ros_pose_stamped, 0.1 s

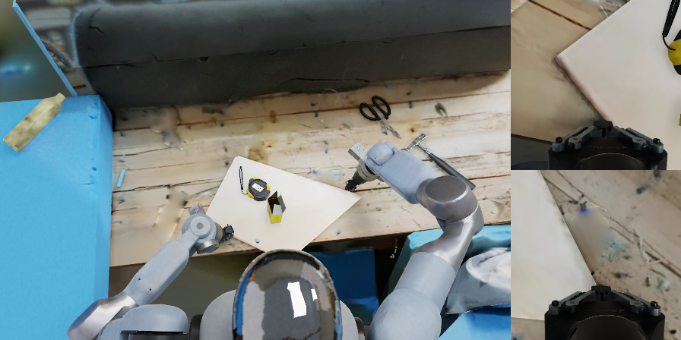R 547 -280 12, 5 17 -98, 69 -72 -9, 0. L 362 128 10, 20 -24 -95, 41 -86 30, 0. Camera -30 38 1455, 41 1 -91, 2 -100 0
right_pose: {position: {x: 0.5468, y: -0.2800, z: 0.0120}, orientation: {x: -0.925, y: -0.370, z: -0.053, w: 0.070}}
right_gripper: {position: 0.0000}
left_pose: {position: {x: 0.3624, y: 0.1284, z: 0.0097}, orientation: {x: 0.961, y: 0.226, z: 0.069, w: 0.141}}
left_gripper: {position: 0.0000}

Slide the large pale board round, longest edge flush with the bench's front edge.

right_pose: {position: {x: 0.5164, y: -0.2771, z: 0.0122}, orientation: {x: -0.923, y: -0.370, z: -0.058, w: 0.090}}
left_pose: {position: {x: 0.3785, y: 0.1374, z: 0.0153}, orientation: {x: 0.961, y: 0.222, z: 0.072, w: 0.145}}
